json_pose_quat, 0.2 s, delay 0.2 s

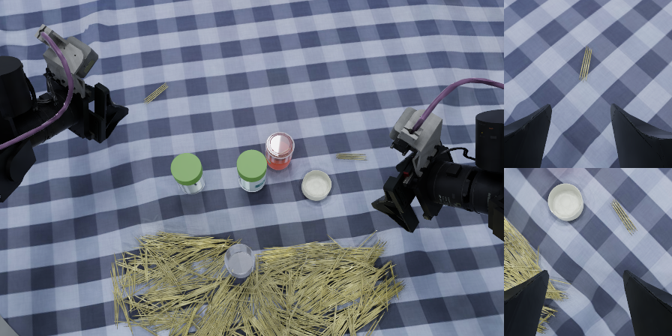R 381 -182 103, 37 66 -66, 84 -53 -5, 74. L 501 283 94, 75 -46 -47, -51 -86 3, 59. Camera 155 12 757, 34 3 -94, 7 -100 -1
{"right": {"position": [0.381, -0.182, 0.103], "rotation": [0.220, -0.802, -0.429, -0.351], "gripper": 0.074}, "left": {"position": [0.501, 0.283, 0.094], "rotation": [0.147, 0.829, -0.218, 0.494], "gripper": 0.059}}

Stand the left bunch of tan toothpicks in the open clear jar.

{"right": {"position": [0.390, -0.127, 0.069], "rotation": [0.281, -0.716, -0.530, -0.357]}, "left": {"position": [0.537, 0.245, 0.053], "rotation": [0.198, 0.779, -0.281, 0.524], "gripper": 0.058}}
